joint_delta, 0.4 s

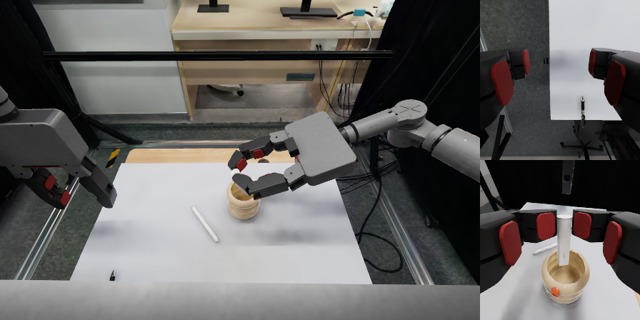R joints -22 63 15 -57 141 71 -90, 491 22 183, -17 92 -36, 98 18 -1, 3. L joints -148 -62 127 -111 -72 132 -65, 458 425 121, -1 -1 -100, -1 -100 1, 106. Torso joints 355. Base. Camera 136 1 671, 65 0 -76, 1 -100 0

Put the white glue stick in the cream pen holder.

R489505506515507504492497 B500500500
